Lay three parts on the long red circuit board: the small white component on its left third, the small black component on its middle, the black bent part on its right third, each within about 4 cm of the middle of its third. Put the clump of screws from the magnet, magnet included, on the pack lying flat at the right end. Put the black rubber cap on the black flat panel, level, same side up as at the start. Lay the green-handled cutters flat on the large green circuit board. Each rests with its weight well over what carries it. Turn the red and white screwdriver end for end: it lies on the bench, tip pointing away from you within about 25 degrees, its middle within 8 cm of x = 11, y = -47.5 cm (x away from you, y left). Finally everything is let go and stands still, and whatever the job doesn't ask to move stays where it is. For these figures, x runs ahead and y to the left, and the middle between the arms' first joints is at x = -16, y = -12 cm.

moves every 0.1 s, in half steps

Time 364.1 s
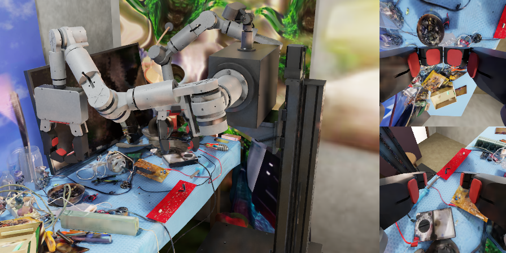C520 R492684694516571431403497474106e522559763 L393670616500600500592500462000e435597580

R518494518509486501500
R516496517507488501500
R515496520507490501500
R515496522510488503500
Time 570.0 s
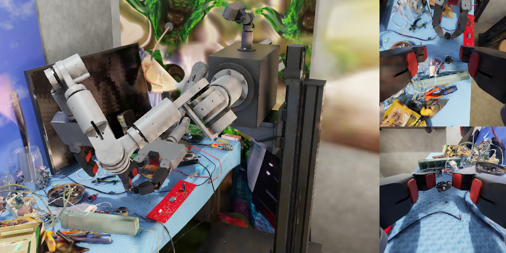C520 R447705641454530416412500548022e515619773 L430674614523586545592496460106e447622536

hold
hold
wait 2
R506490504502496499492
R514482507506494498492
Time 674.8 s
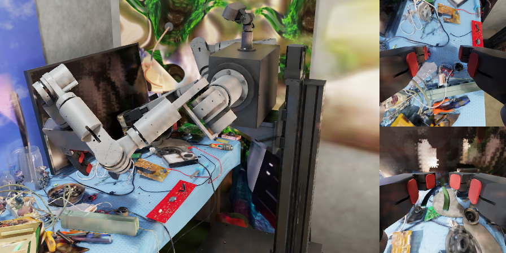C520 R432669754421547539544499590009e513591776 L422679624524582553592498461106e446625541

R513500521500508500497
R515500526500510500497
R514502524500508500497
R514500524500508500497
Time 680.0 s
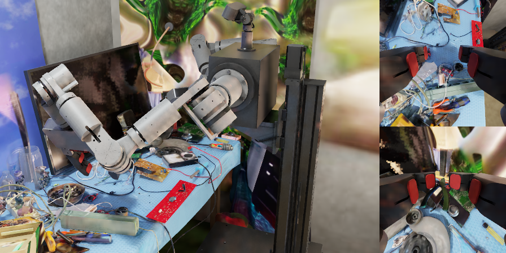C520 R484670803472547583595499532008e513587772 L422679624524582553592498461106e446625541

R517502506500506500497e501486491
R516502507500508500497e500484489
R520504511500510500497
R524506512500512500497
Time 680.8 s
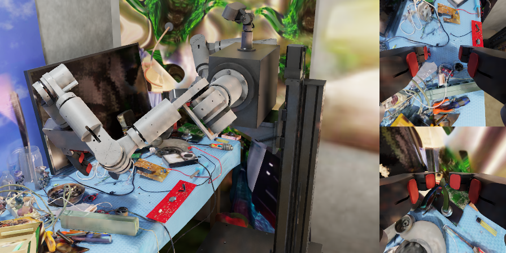C520 R492672807484548586598499519008e513587771 L422679624524582553592498461106e446625541

R516510519503508501497e501500502
R517512521503508501497e501500502
R516512519500506500497
R516512519500506500497
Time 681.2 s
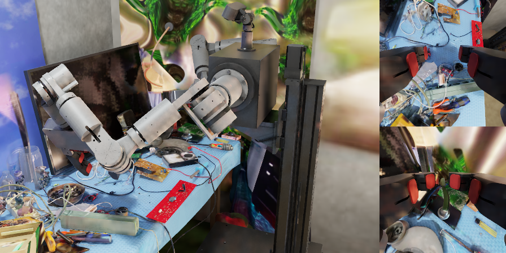C520 R496674811489547588599499513008e513588773 L422679624524582553592498461106e446625541

R517512521503508501497
R516514519502508499497
R510510513
R508512514502504499497
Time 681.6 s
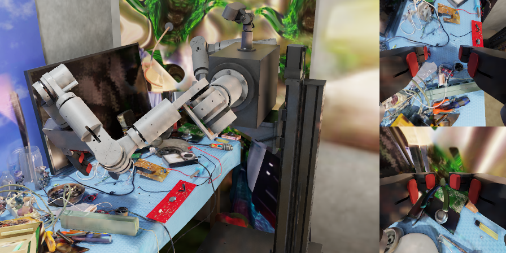C520 R499677815493545589600499508008e513590774 L422679624524582553592498461106e446625541

R508516519
R508518520503504501497
R508518520
R509518522503504501497
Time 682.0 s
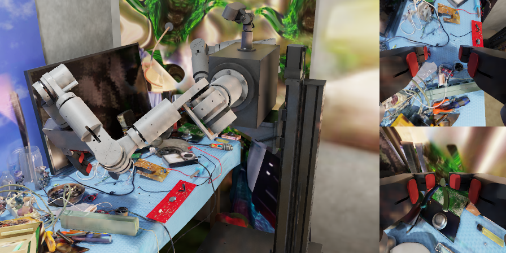C520 R500680819495544590600499506008e513593776 L422679624524582553592498461106e446625541

R509518522
R508518519502504499497
R506514515
R505514511503500501497
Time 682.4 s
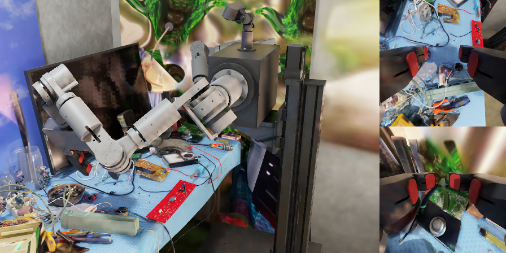C520 R502683823498543590600499503008e513596777 L422679624524582553592498461106e446625541

R503514512
R503512512
R503512512502500499497
R502512510
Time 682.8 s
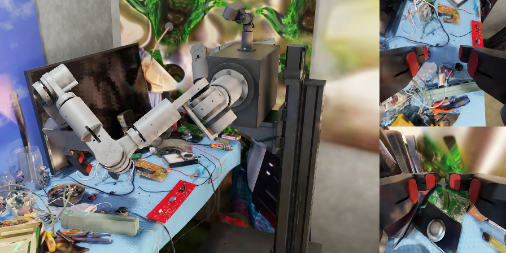C520 R503686825497541591600499504008e514598778 L422679624524582553592498461106e446625541

R501510508
R501510508503500501497
R501508508
R502508506
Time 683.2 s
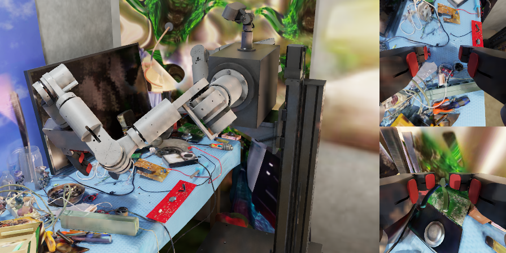C520 R503688827497540592600499503008e514600778 L422679624524582553592498461106e446625541

R502508506
R500506506
R500506506502500499497
R502504504
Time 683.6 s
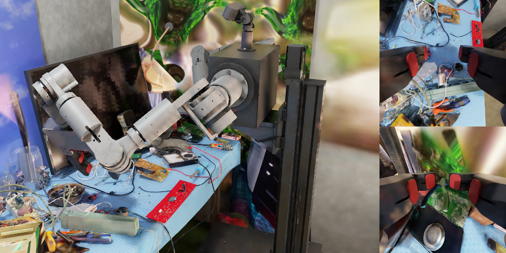C520 R503689828497540592600499503008e514601778 L422679624524582553592498461106e446625541

R502504504
R500504504
R501504502
R501504502
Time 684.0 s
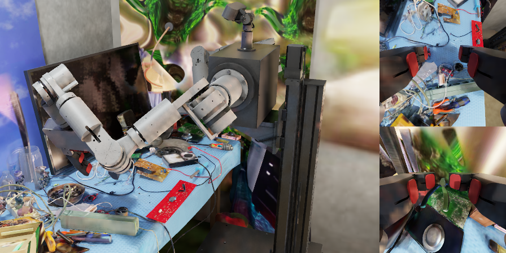C520 R503690829497539592600499504008e514602778 L422679624524582553592498461106e446625541

R502504504
R500504504503498501497
R502504504
R501504502
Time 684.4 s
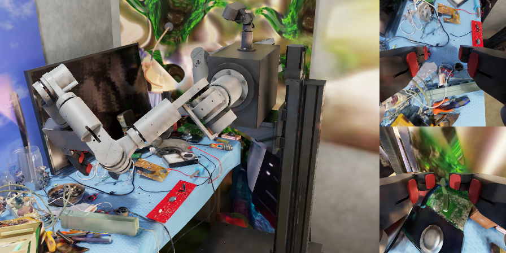C520 R504691830496538592600499504008e514603778 L422679624524582553592498461106e446625541

R501504502
R502504504
R500504504
hold
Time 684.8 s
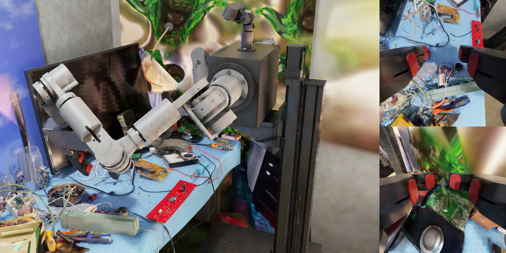C520 R503692830496538592600499504008e514604779 L422679624524582553592498461106e446625541

hold
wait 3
R502510504
R500518506
R500520506
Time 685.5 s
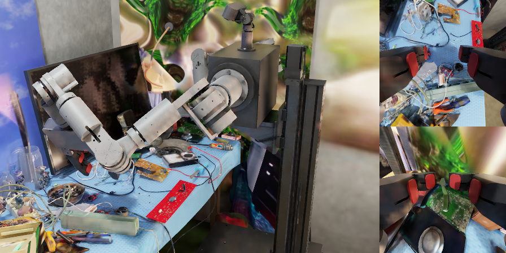C520 R503694831496538592600499504008e514605779 L422679624524582553592498461106e446625541

R500518506
R500516506
R500516506502500499497
R502514504
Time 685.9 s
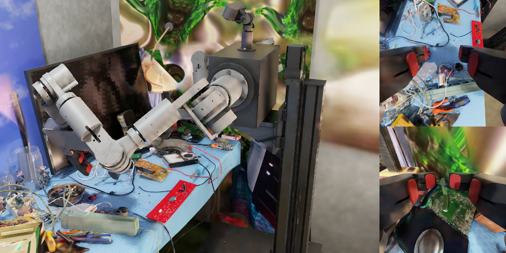C520 R504697833497538593600499504008e515608779 L422679624524582553592498461106e446625541

R501512502
R501512502
R501510502
R499508503
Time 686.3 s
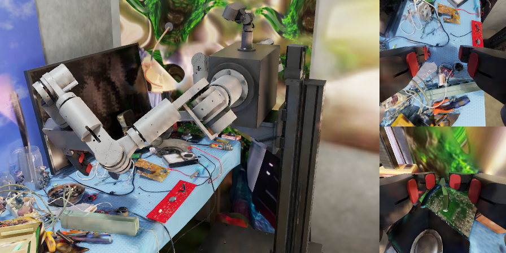C520 R504699833497538593600499504008e515610779 L422679624524582553592498461106e446625541

R499508503
R500508500
R500508500
R501506502
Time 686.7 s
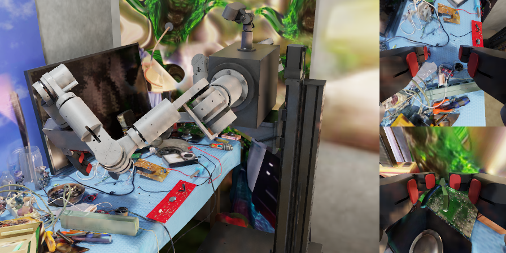C520 R504701833497538593600499504008e515611778 L422679624524582553592498461106e446625541

hold
R500504500
R500504500
R500504500
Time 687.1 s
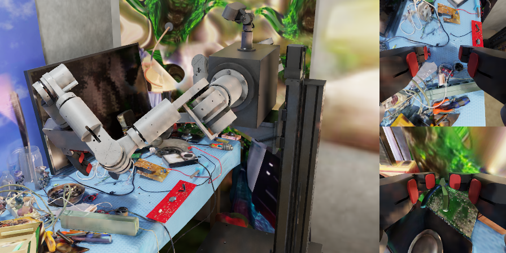C520 R504702834497538593600499504008e515611778 L422679624524582553592498461106e446625541

R500506500
R500506500
hold
R500502500
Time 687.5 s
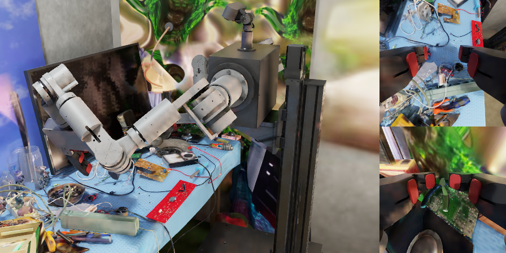C520 R504703834497538593600499504008e515612778 L422679624524582553592498461106e446625541

R500504500
R500506500
R500504500
R500504500
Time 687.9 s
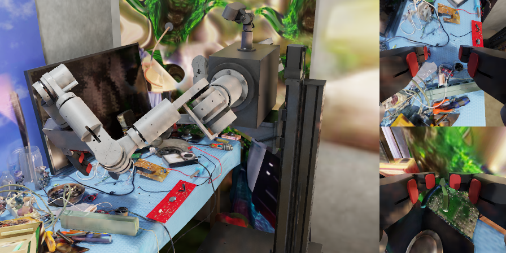C520 R504703834497537593600499504008e515613778 L422679624524582553592498461106e446625541

hold
hold
hold
hold
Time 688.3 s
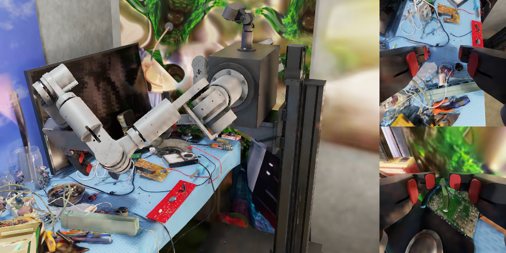C520 R504704834497538593600499504008e515613778 L422679624524582553592498461106e446625541

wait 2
R500502500503500501497
R500504500
R500506500504500500497
R500504500
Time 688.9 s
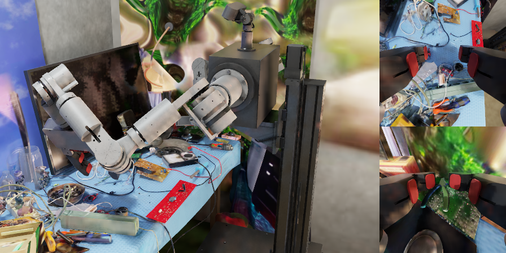C520 R504705834497535593600499504008e515616776 L422679624524582553592498461106e446625541

R502506499504500500497
R500504500
hold
hold
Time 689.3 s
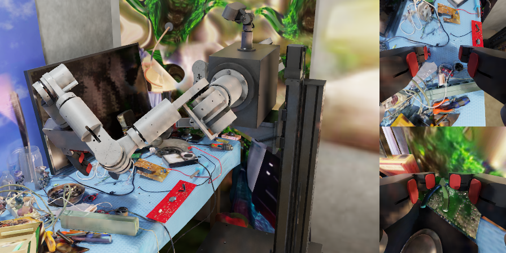C520 R504706834497534594600499504008e516618775 L422679624524582553592498461106e446625541

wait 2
R500500500502500499540
R500500500502500499540
R500498500500500500540
R500496500500500500540
